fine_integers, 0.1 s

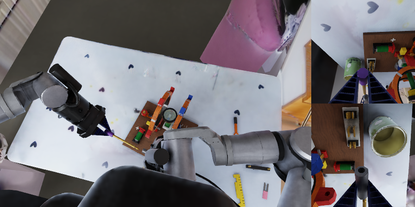R 233 31 163, 6 22 -97, -97 24 -1, 17. L 275 208 159, -12 -42 -90, 96 -27 0, 16. Camera 140 -12 915, 36 8 -93, 23 -97 0
23250,3127,16296,-18141,23217,2060,1678,27530,20833,15872,22472,17084,-5249,1587

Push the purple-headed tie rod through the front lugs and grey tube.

23590,3038,16297,-18142,23139,1790,0,27865,21114,16012,22595,16958,-5125,0
